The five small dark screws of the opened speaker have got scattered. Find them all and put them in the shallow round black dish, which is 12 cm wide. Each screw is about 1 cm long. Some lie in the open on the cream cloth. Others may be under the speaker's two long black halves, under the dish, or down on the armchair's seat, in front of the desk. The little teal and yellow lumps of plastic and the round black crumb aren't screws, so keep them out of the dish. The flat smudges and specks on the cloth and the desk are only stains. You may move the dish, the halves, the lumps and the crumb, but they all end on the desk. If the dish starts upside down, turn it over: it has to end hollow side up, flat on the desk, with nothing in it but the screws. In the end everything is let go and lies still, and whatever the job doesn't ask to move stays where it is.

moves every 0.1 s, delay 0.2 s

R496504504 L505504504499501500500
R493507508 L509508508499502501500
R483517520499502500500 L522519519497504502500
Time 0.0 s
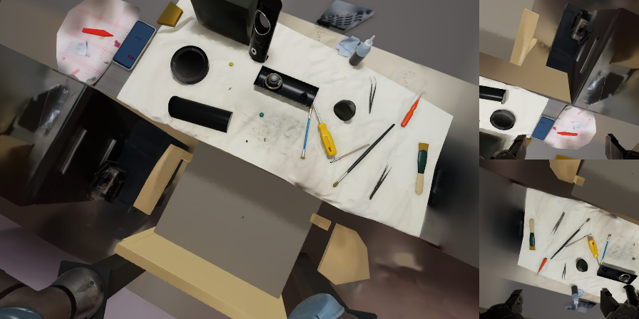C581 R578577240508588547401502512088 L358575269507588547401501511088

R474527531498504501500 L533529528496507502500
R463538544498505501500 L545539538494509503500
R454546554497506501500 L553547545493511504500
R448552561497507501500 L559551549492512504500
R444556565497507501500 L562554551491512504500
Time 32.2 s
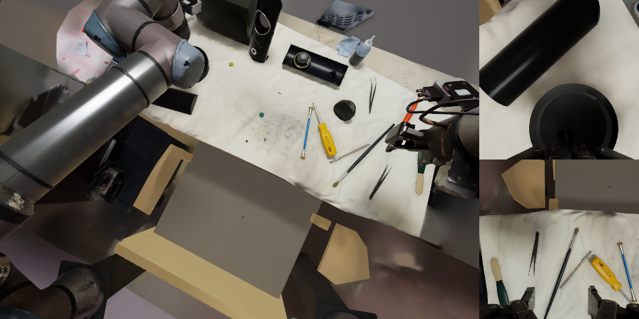C581 R571631270500600500410500543064 L442668350500600500453500588004

L497506506
L499503503
hold
hold
hold
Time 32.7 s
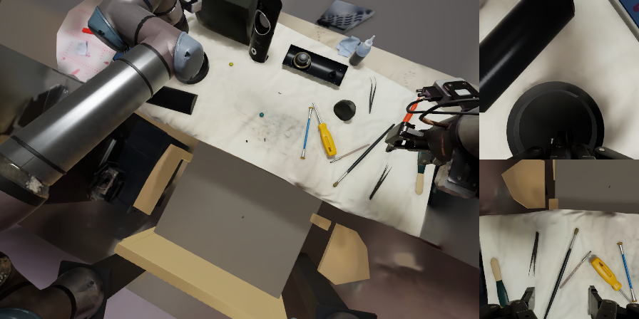C581 R571631270500600500410500543064 L440671354500600499458501591004

hold
L500503500
L500507500
L500507500500500500515
L499507499500500500515
L499505499500500500515
L499503499500500500515
L500495499500501500500
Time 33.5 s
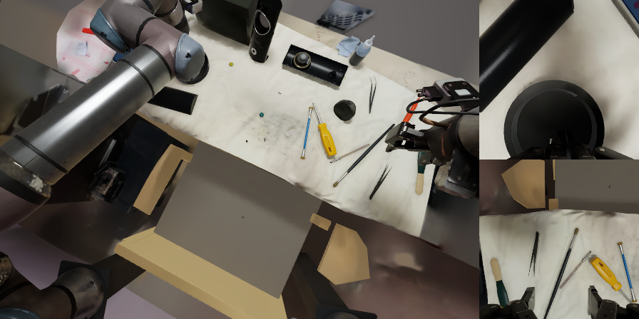C581 R571631270500600500410500543064 L441672355500600500459500591009

L500488499500502501500
L514481487500509501500
L529475477500516500500
L551477461500523500500
L566484448500529500500
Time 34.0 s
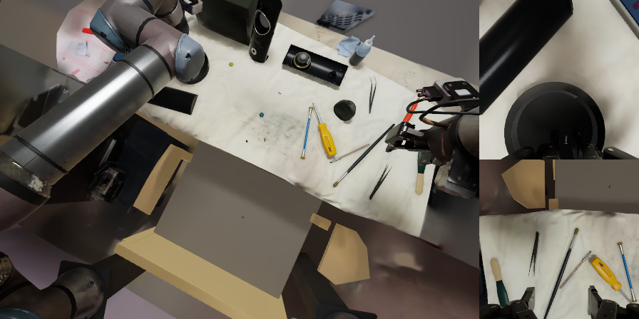C581 R571631270500600500410500543064 L441671354500600500461500592018

L577490439500532500500
L583494434500534500500
L588496436500535500500
L592498438500536500500
L598501450500535500500
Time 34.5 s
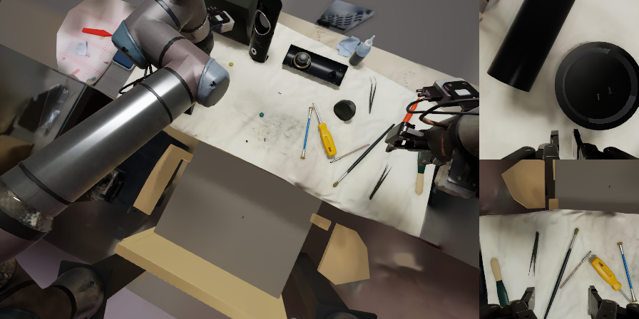C581 R571631270500600500410500543064 L460667339500600499489501599018

L602503460500533500500
L604507475500531500500
L604508487500529500500
L588513494500524500500
L572518498500519500500
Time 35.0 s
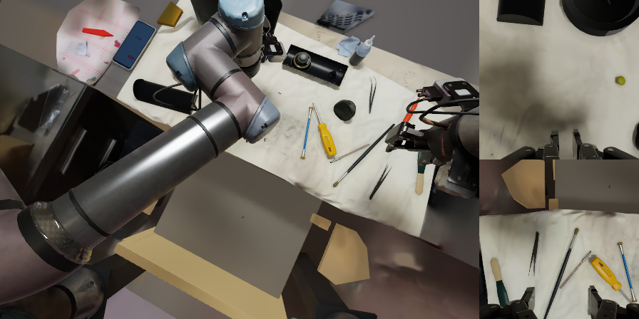C581 R571631270500600500410500543064 L490668326500600500524500597018

L549523499500513500500
L531525499500508500500
L517520499500504500500
L509513499
L505507499
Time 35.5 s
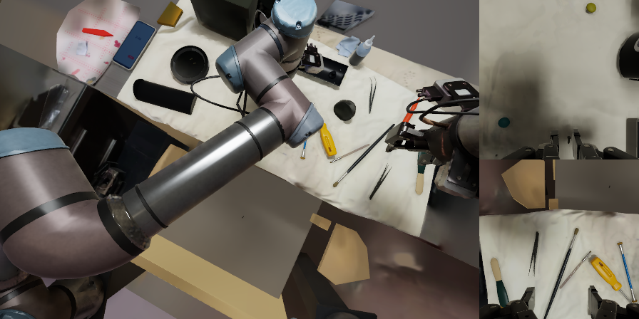C581 R571631270500600500410500543064 L509672325500600500541500591018

L503503499
L502501499
L502501499
hold
hold
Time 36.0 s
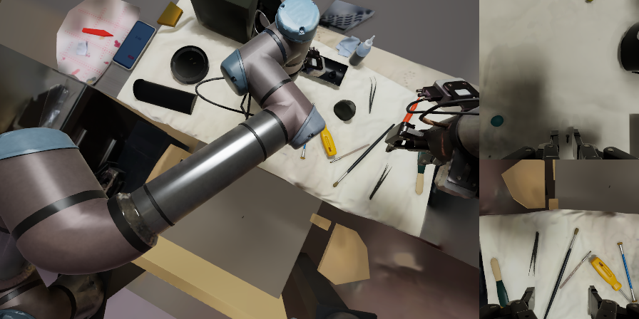C581 R571631270500600500410500543064 L511676325500600500543500590018

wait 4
L500502502
L500504503
L500506503500500500494
L500507503500500500494
L499506503500500500493
L499505502
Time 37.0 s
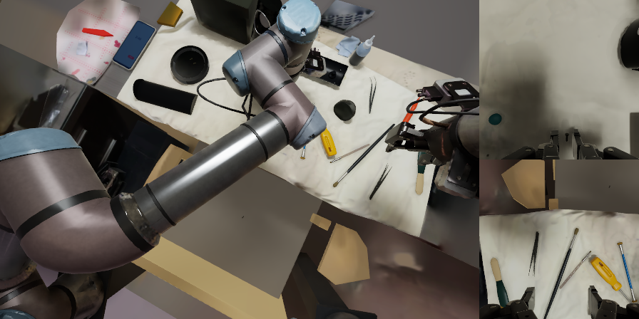C581 R571631270500600500410500543064 L512676325500600500543500590018

L499504502
L499503502
L499503501500500500489
L499502501500500500489
L499501501500500500489
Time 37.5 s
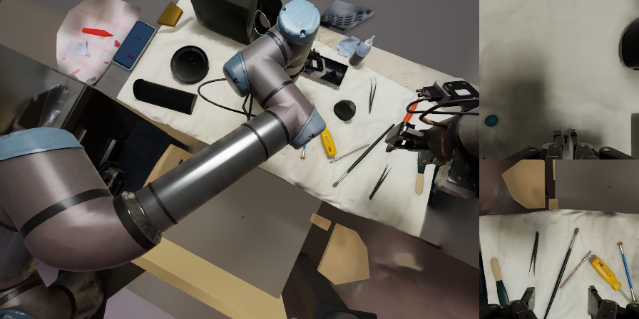C581 R571631270500600500410500543064 L512678326500600500543500590011

hold
L498501501
hold
L499494500
L499487500
L486474498500495500497
L474461497500491500497
L449460495500485500497
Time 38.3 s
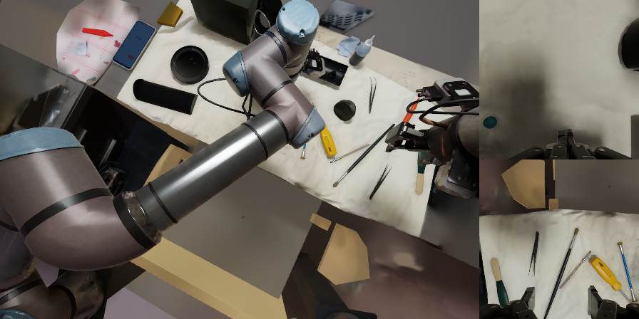C581 R571631270500600500410500543064 L511678326500600500543500590003

L427467493500480500497
L410475499500474500497
L400481504501470499497
L398486518501463499497
L398489529501458499497
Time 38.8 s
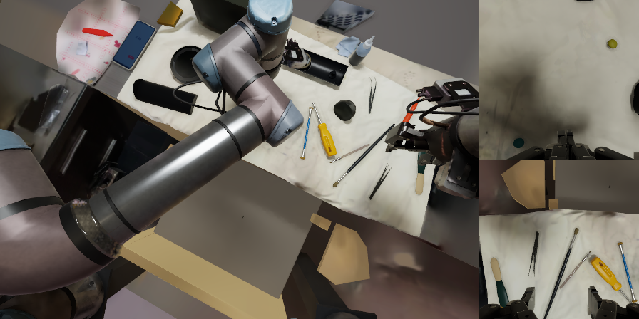C581 R571631270500600500410500543064 L498670325499600499530501595003

L401491542501454500497
L403493550500452500497
L405494556500450500497
L406494559500450500497
L414499555500453500497
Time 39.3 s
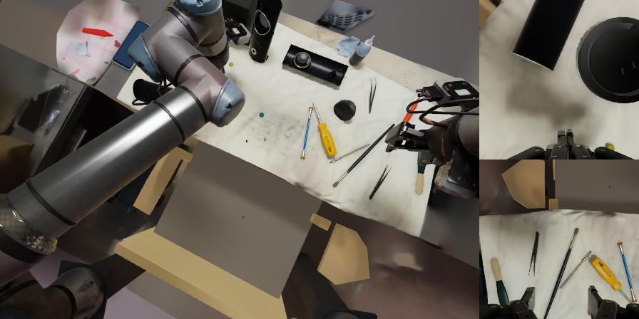C581 R571631270500600500410500543064 L465667335499600500484500599003

L423503551500457499497
L444513536500469500497
L462518524500480500497
L479515514500489500497
L490511508501494500497
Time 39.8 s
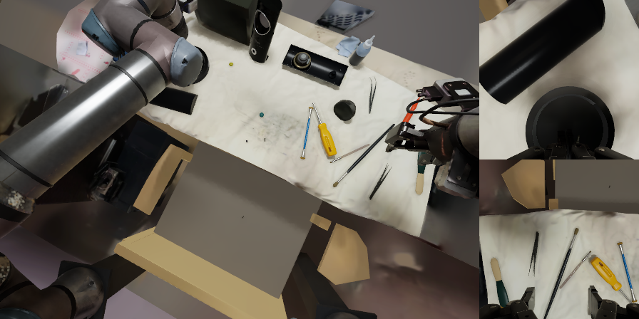C581 R571631270500600500410500543064 L440668350500600499442500582003

L496506504501497500497
L498503502
hold
hold
hold
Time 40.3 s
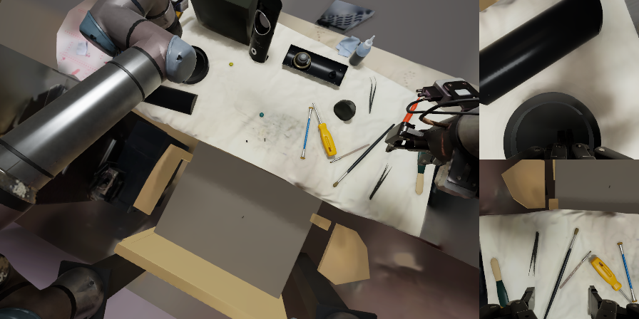C581 R571631270500600500410500543064 L436671353500600500437500577003

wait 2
L501503500
L501507499
L501507499500500500515
L501507499499500500515
L501505499499500500515
L501503500499500500515
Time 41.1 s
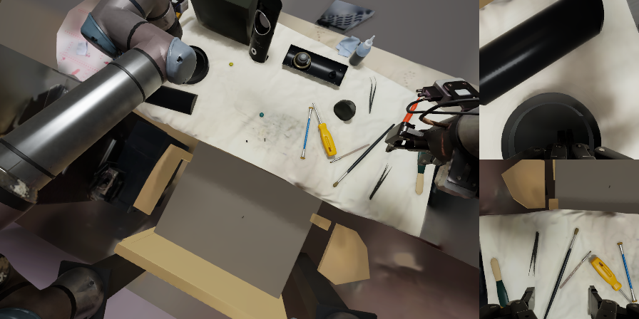C581 R571631270500600500410500543064 L436672353500600500436499577003

L501495500500498500500
L501488500500496500500
L512482489500491500500
L522476478500486499500
L540477462500481499500
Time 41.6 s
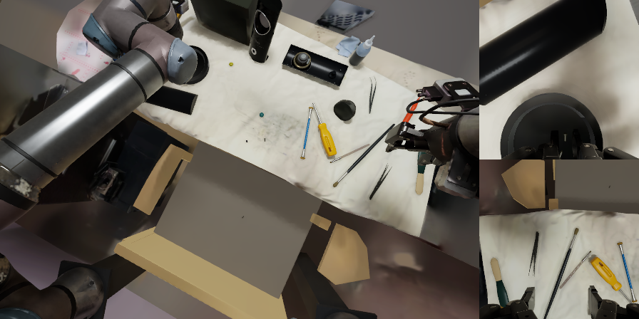C581 R571631270500600500410500543064 L436673353499600500435500576018

L553484447500477499500
L562490437500475500500
L568493431501474500500
L571495428501474500500
L572496427501474500500
